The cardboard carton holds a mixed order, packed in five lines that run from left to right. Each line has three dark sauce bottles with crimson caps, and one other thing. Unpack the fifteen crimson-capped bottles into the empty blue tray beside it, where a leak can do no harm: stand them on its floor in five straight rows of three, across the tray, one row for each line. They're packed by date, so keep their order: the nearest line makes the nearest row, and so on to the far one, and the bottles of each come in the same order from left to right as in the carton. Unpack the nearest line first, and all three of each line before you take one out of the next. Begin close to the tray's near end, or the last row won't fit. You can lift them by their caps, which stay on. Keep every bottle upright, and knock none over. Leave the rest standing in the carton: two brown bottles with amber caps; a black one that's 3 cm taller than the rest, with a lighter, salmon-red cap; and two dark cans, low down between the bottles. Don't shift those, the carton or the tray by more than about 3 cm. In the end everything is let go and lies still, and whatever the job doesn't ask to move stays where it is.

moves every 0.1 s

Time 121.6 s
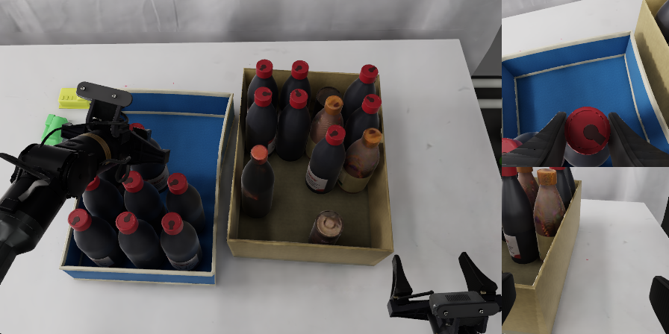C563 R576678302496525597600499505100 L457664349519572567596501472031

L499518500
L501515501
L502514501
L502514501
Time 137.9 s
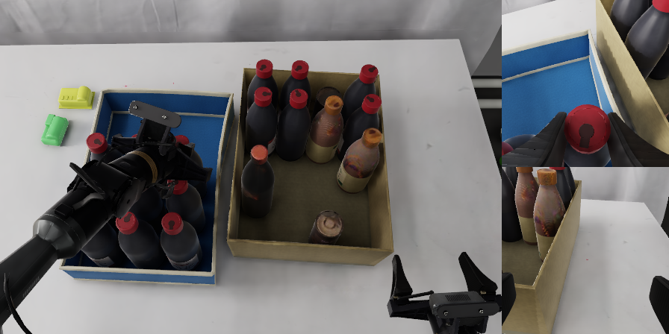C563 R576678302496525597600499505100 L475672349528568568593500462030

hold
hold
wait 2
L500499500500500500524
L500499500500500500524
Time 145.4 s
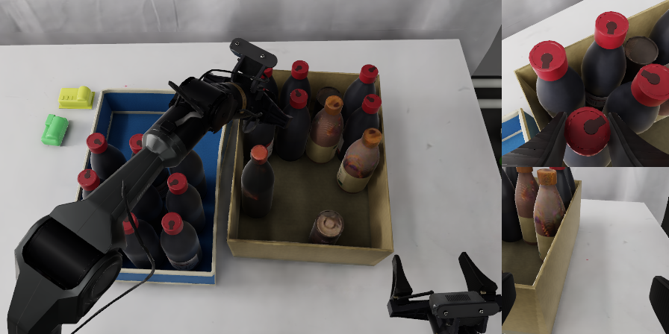C563 R576678302496525597600499505100 L510670373538572558583500445030

L502475505505499496490
L502476505505499496490
L502477505506500497490
L502476505506500497490
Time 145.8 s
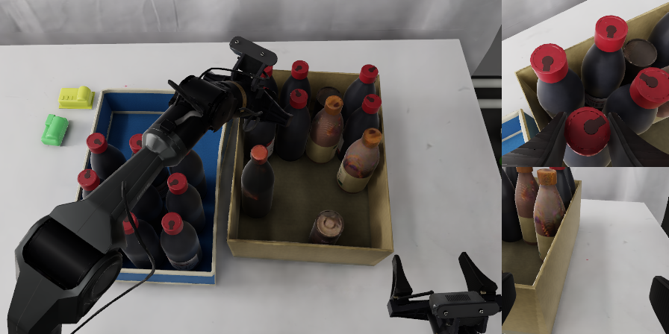C563 R576678302496525597600499505100 L511669374539571558584499445030

L502479504505500497490
L501483503504500498490
L501488502503500498490
L500491501
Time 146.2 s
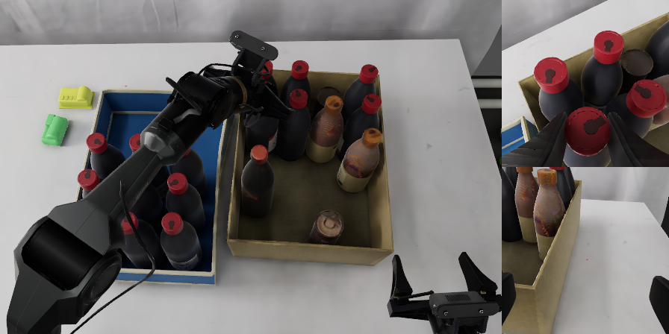C563 R576678302496525597600499505100 L511666374540569560584500445030

L500494501
L500496501
hold
hold
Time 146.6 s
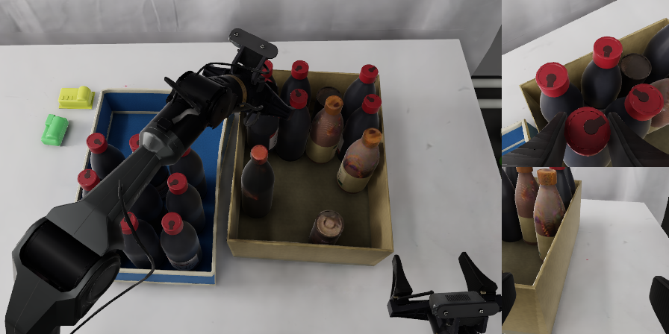C563 R576678302496525597600499505100 L511665375540568561584500445030

hold
L500487499501499500490
L499473498
L497454496501497500490
L496444493500495499490
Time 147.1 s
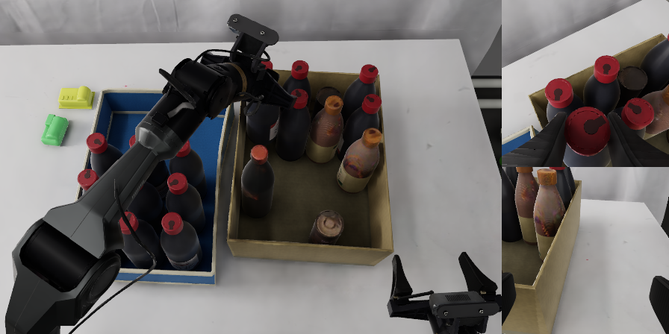C563 R576678302496525597600499505100 L511654375540566563585500447030

L495442490501494499490
L494448489501493499490
L488466491499494500490
L481483492496494501490
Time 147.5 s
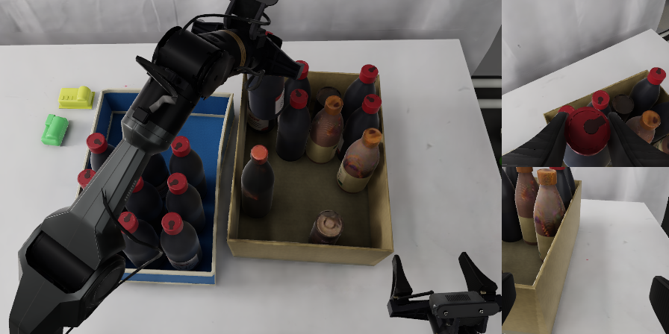C563 R576678302496525597600499505100 L510632371539561569587500451030

L470500495494494503490
L460504498493492504490
L453505501494492504490
L451506502495492503490
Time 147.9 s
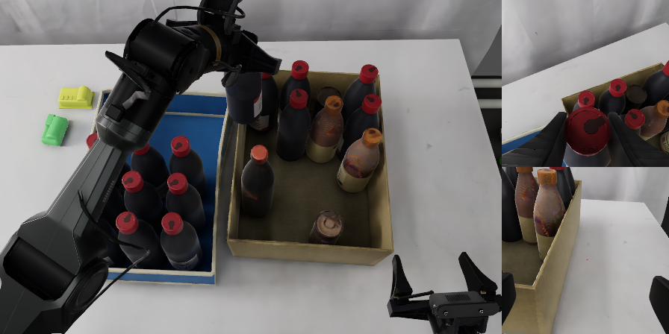C563 R576678302496525597600499505100 L499631370533565569591499458030

L453513502496492503490
L456518503496493502490
L460521504498494501490
L461523505499494501490
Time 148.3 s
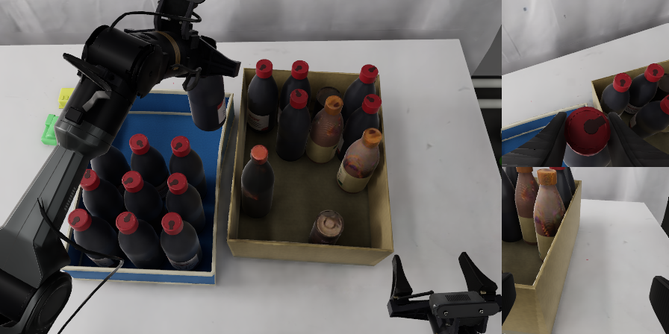C563 R576678302496525597600499505100 L484635370525568569594500465030

L462524504499494501490
L463524504499494500490
L463524504499494500490
L463525504499494500490
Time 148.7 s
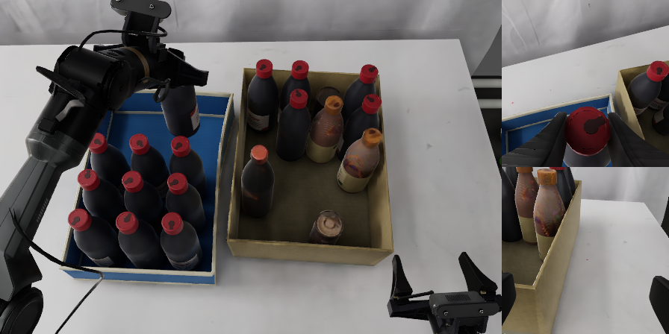C563 R576678302496525597600499505100 L471642370520568571596500472030

L463525503500494500490
L463525503500493500490
L463525502499493499490
L463525502499494499490
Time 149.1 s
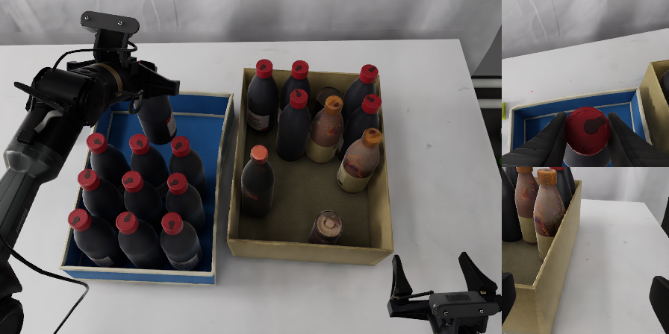C563 R576678302496525597600499505100 L459649370515568572598500480030

L463526501499494500490
L463527500499494500490
L464529499499494500490
L467529499499494500490
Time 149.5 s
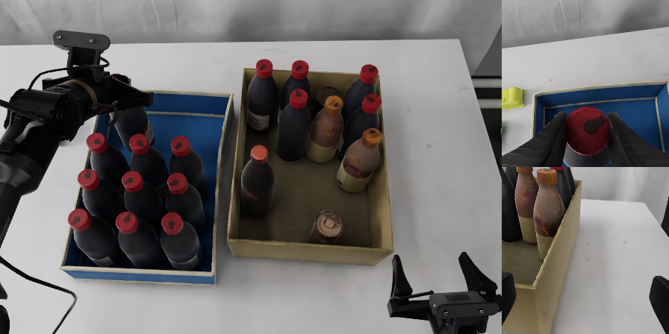C563 R576678302496525597600499505100 L447657369510568573599501486030

L477522499499496500490
L483521500499497499490
L487521500
L489522499499498499490
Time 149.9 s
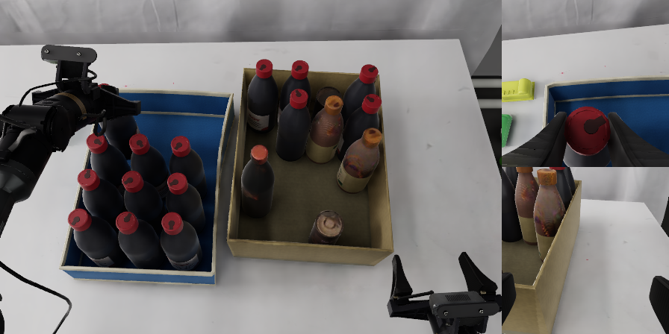C563 R576678302496525597600499505100 L441662369508567574599501489030

L491519499
L494518499
L497517500
L498517501
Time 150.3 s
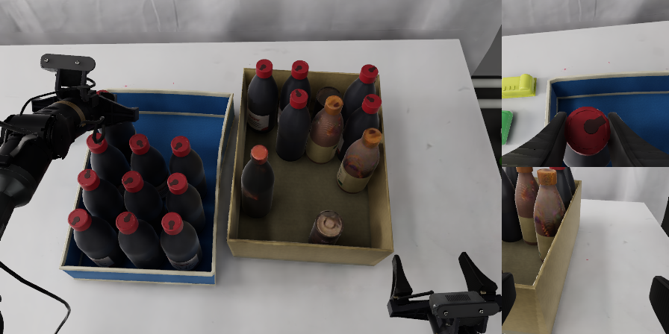C563 R576678302496525597600499505100 L440666368507567574599501490030

L498518501
L498519501
L498520501
L498521500497499500490
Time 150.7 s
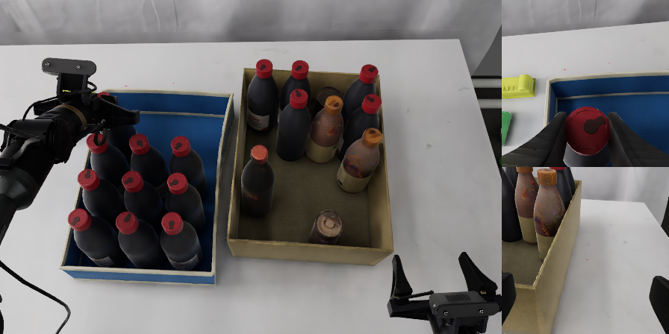C563 R576678302496525597600499505100 L440667368507566575599501490030

L499519500497499500490
L499517500496499500490
L499515501497499500490
L498514501497499500490
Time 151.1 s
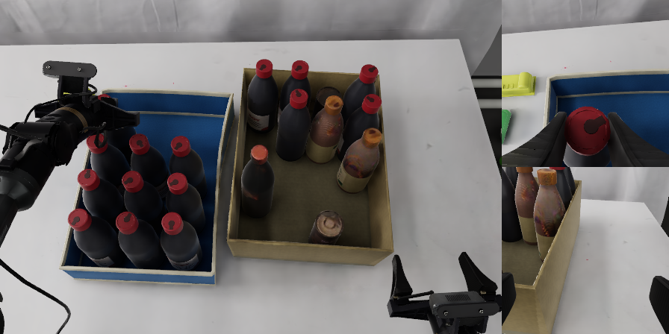C563 R576678302496525597600499505100 L440668368507566575600501491030

L498513501497500500490
L499513500496500500490
L499512500497500500490
L499508499
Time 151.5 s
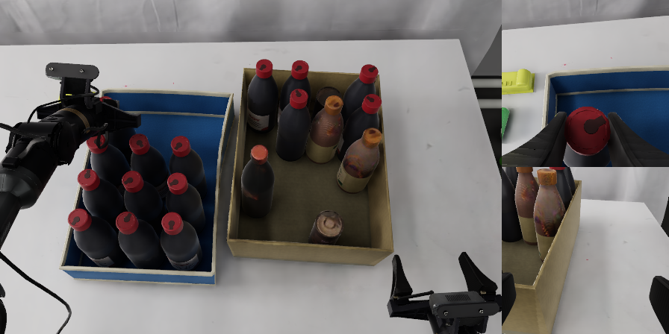C563 R576678302496525597600499505100 L440671368507568573600501491030

L499504499
hold
hold
hold
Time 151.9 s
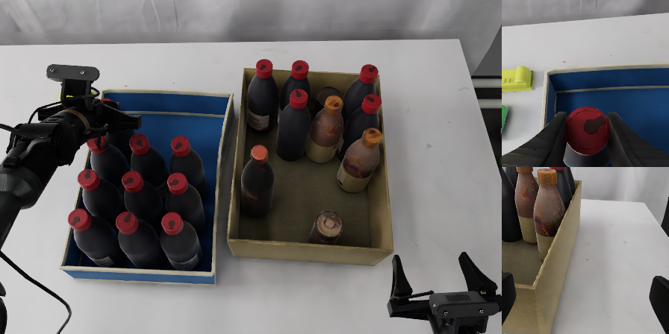C563 R576678302496525597600499505100 L440672368507568573600500491030

L499500500500500500524
L500499500500500500524
L502490497500500500520
L503487490497501500500
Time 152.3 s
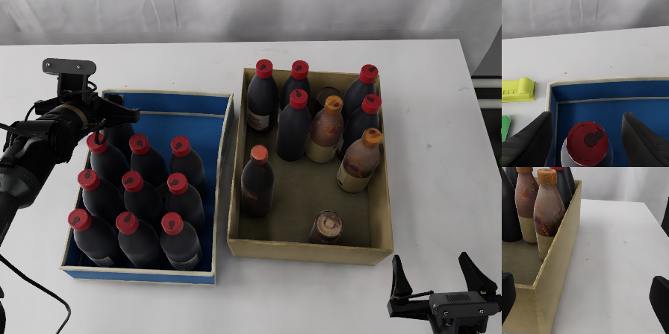C563 R576678302496525597600499505100 L440667370507564577600500491053

L515487487495503501500
L527490487493506501500
L537499488493508501500
L541506489493509502500
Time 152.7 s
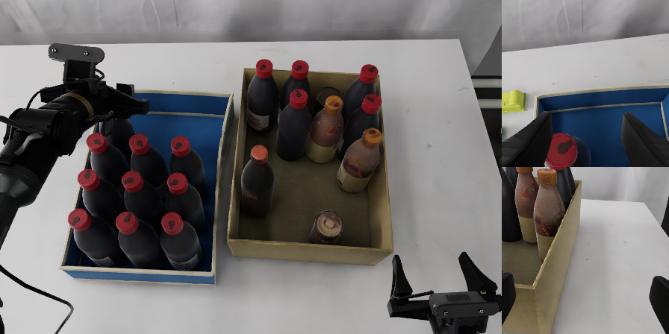C563 R576678302496525597600499505100 L448659369512563577599500485054

L543511490493509502500
L543515492493509502500
L543520493492508502500
L543523494491508503500
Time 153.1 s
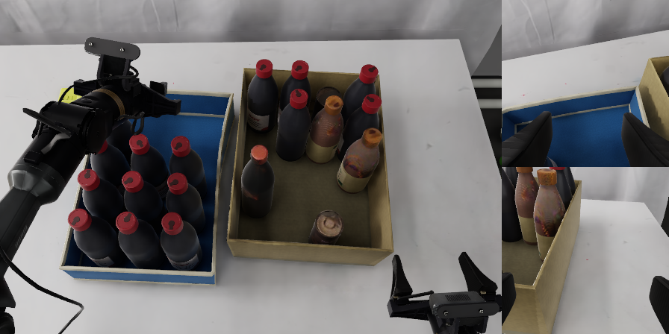C563 R576678302496525597600499505100 L463656369520562576597499475054

L543524494491508503500
L542524494492508504500
L542524494493508504500
L542524494493509504500
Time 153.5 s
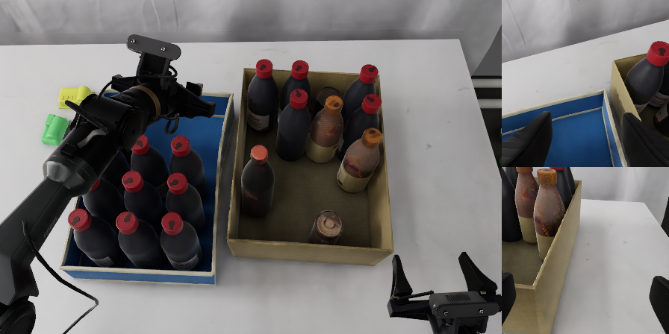C563 R576678302496525597600499505100 L478657370527562573594499466054

L541524494493509504500
L541523494492509504500
L542523494492508505500
L542524493492508505500
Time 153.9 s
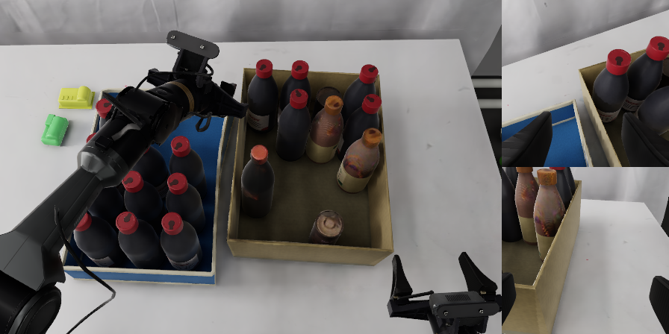C563 R576678302496525597600499505100 L492657371534563570590499457054

L542525493493509505500
L541525493493509505500
L541524494493509505500
L541524493493508505500
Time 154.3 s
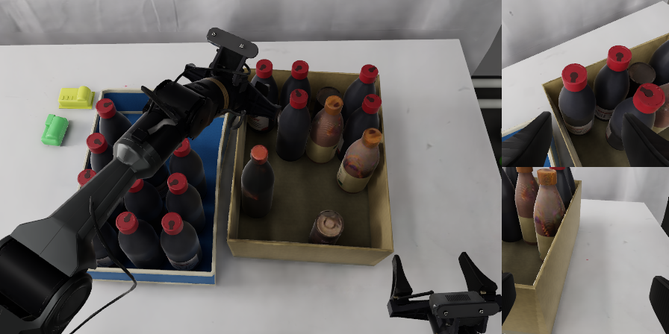C563 R576678302496525597600499505100 L506658372540563567586500448054

L527524493493506505500
L523525493493505505500
L522524493493505505500
L522524494494505505500
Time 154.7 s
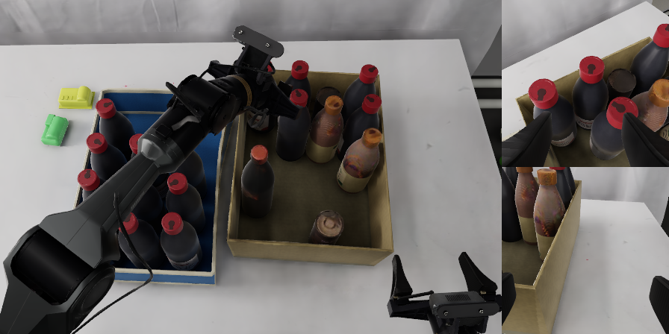C563 R576678302496525597600499505100 L515658372544563564583500444054

L517524493494504505500
L515524492493504505500
L512524493493503505500
L510524493493503506500
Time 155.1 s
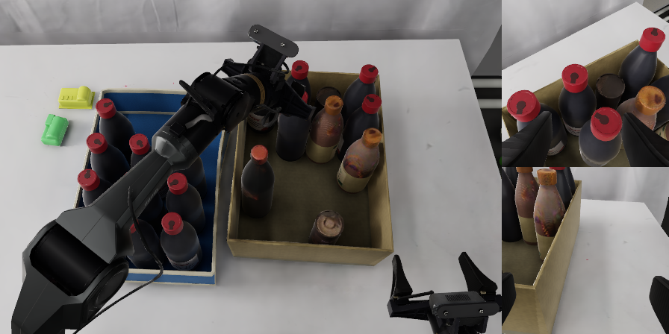C563 R576678302496525597600499505100 L520658373546563563581500441054

L509524493494503506500
L509524493494503506500
L509524493494503505500
L509524493494503505500
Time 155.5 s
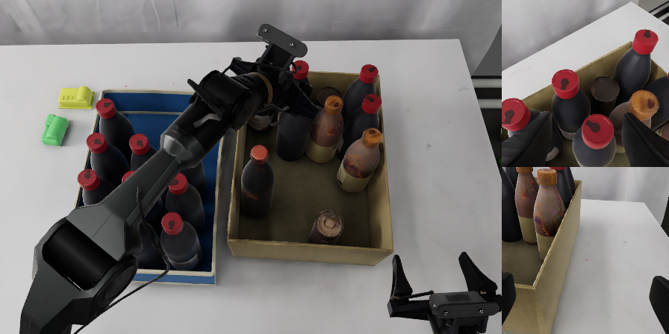C563 R576678302496525597600499505100 L524659373547563562579500439054

L506524493493502505500
L503524492493501505500
L500524492493501505500
L500523492494501505500
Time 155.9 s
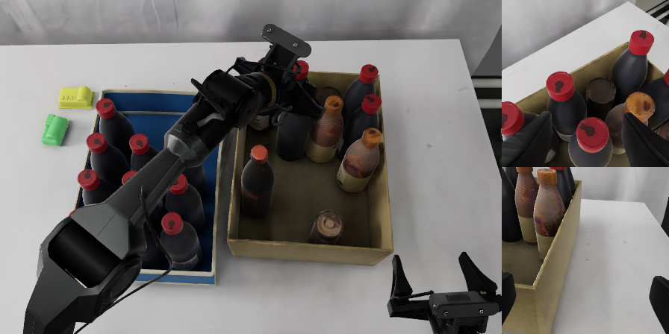C563 R576678302496525597600499505100 L525659373548563561579500438054

L500523493494501505500
L499523493494501505500
L499521494495501505500
L499515496496500504500
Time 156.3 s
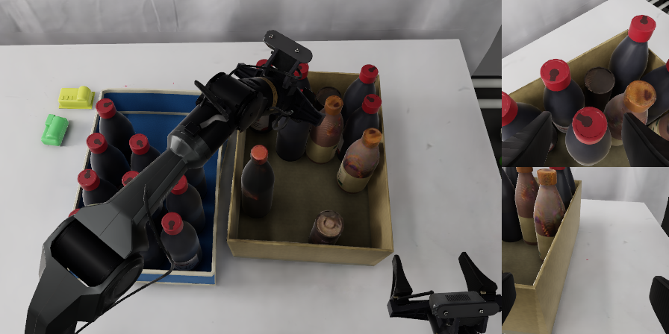C563 R576678302496525597600499505100 L525663372546567558578500438054

L500508497
L500502499
L499498501
L499497502
L499497502
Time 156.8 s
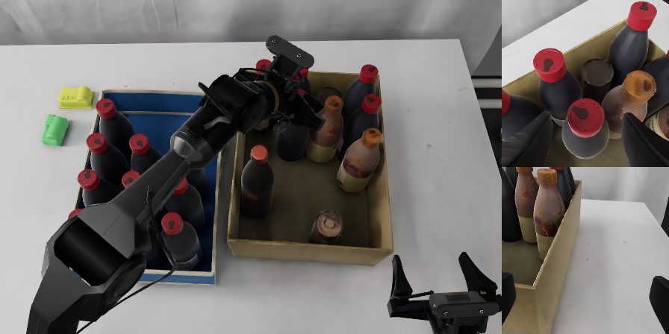C563 R576678302496525597600499505100 L525665371545569557578500438054

L500497501
L500498501
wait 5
L502505502
L503509504
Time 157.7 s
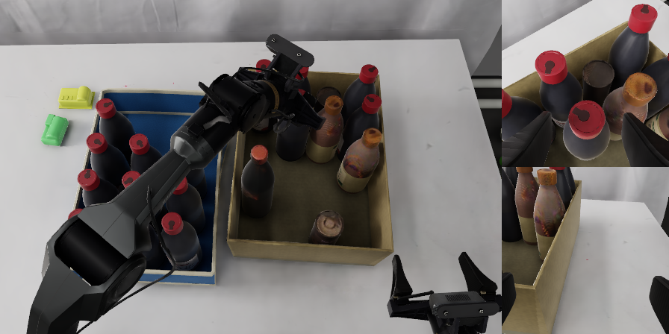C563 R576678302496525597600499505100 L525665371545569557578500438054

L504511505
L505510506
L505507506
L505505506
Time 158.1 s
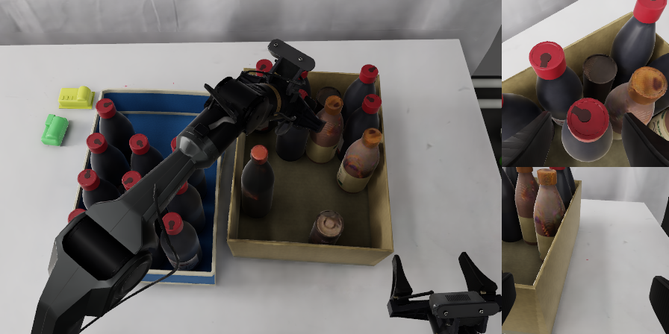C563 R576678302496525597600499505100 L526670372544570556578500438054

L505504506
L505504506
L504502505
L503500503
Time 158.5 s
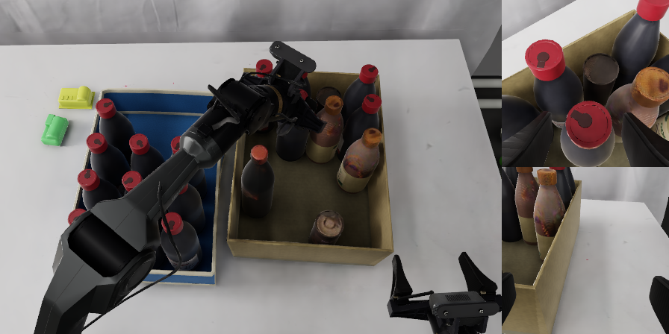C563 R576678302496525597600499505100 L526672373544570556578500438054

L503498502
L502497502
L502497502
L502497502
L502498502
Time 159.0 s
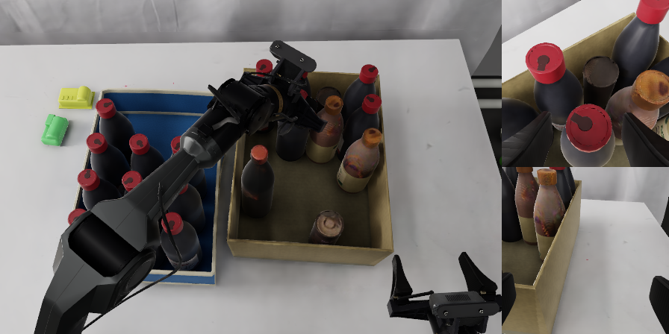C563 R576678302496525597600499505100 L527671374545569557578500438054

hold
hold
hold
hold
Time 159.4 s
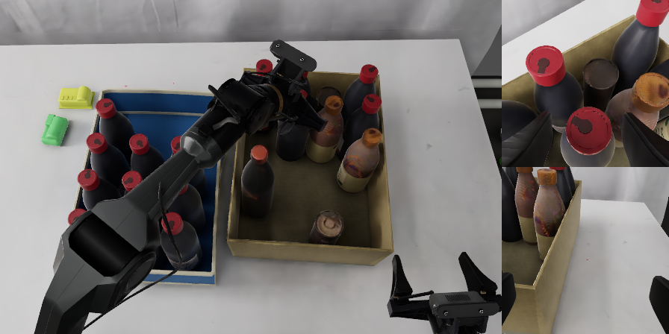C563 R576678302496525597600499505100 L527671374545569557578500438054

L500500500500500500460
L500500500500500500460
L500500500500500500461
L500500500500500500470
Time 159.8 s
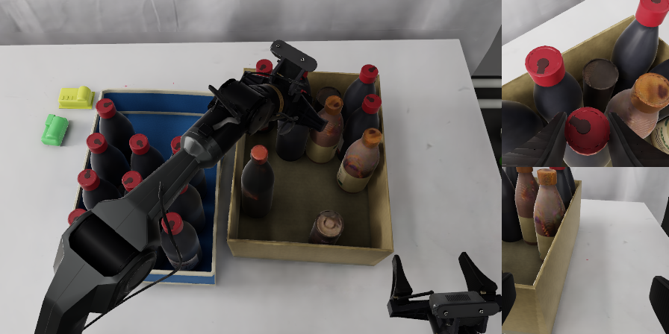C563 R576678302496525597600499505100 L527671374545569557578500438030

L499500500500500500470
L499500500500500500470
L500492500501500499490
L500484500
L499478499
L497471498
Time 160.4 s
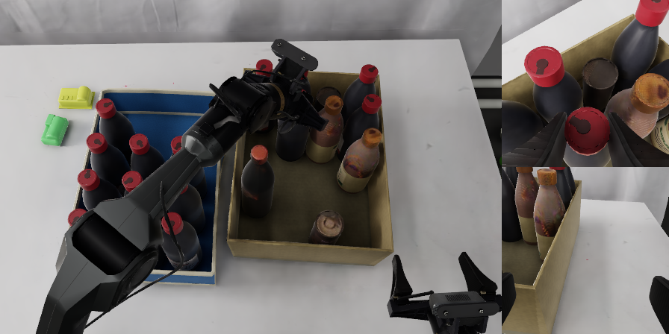C563 R576678302496525597600499505100 L527671374544570556578500438030

L497472498
L499474499503500497490
L501474500505500496490
L501473501505500496490
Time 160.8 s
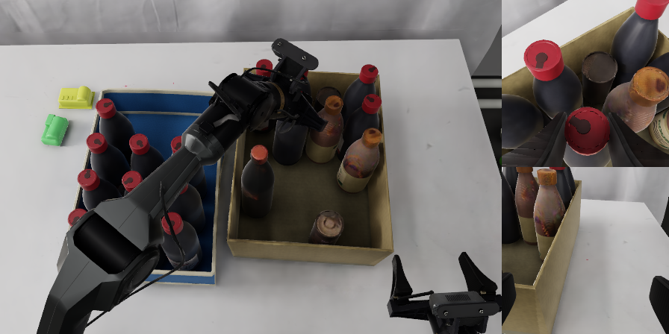C563 R576678302496525597600499505100 L526671373543572554578500438030

L501473501505500496490
L501473501505500495490
L501474501505500496490
L501477502505500496490
L501483502504500497490
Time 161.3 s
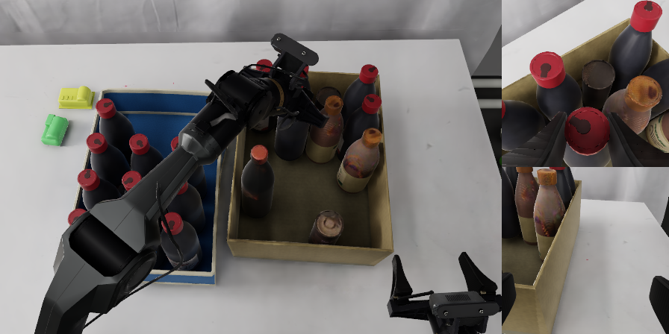C563 R576678302496525597600499505100 L527666373545570556578500438030

L501491502
L500497501
hold
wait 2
L496491498500499500490
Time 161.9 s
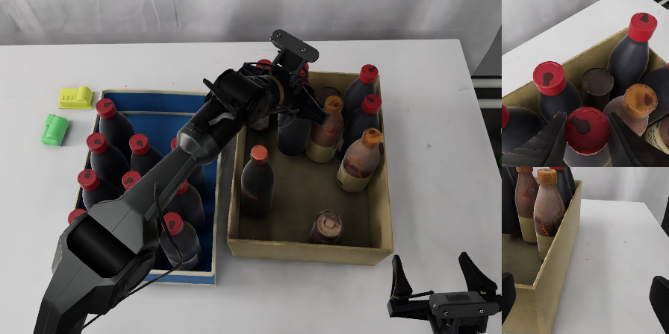C563 R576678302496525597600499505100 L527664373546568557578500438030

L492481496500498500490
L487471493499497500490
L482465491499496500490
L479464490499495500490
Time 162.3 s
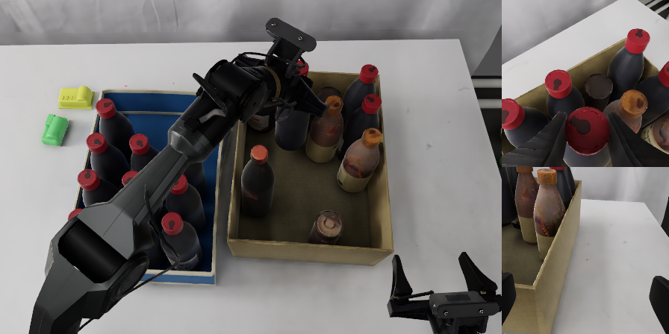C563 R576678302496525597600499505100 L524655371545567559580500440030

L477466491499495500490
L476468492499494501490
L475470492499494501490
L473471493499494501490
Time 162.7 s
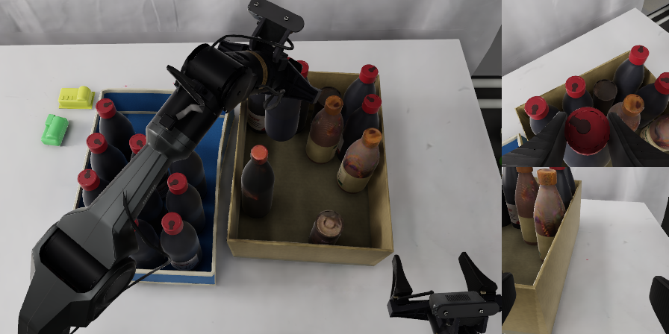C563 R576678302496525597600499505100 L518642368542565563583500444030

L472472494499494501490
L467477496498494501490
L462482498498494501490
L458491500497493502490
